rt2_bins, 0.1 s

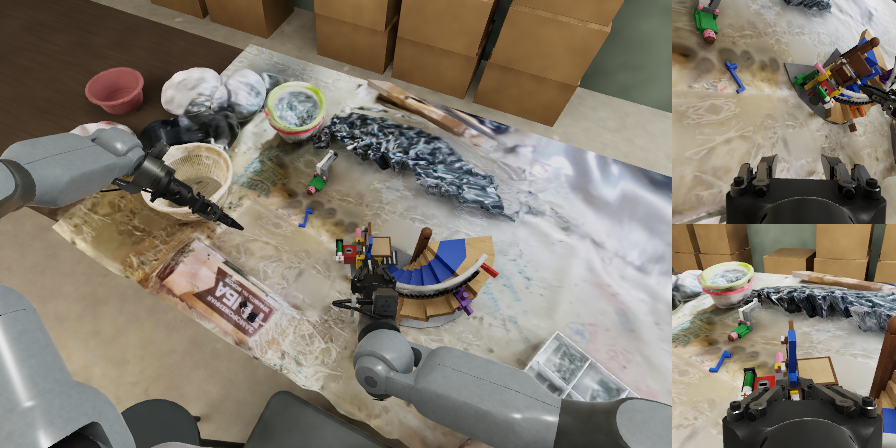R 541 75 136, 77 40 -50, 44 -90 -5, 12. L 470 377 167, 18 -75 -64, -36 -65 67, 51. Camera 135 -39 949, 47 23 -85, 44 -90 0

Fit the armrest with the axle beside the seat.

0 129 128 128 128 128 128 255 128 128 128 128 128 128 105
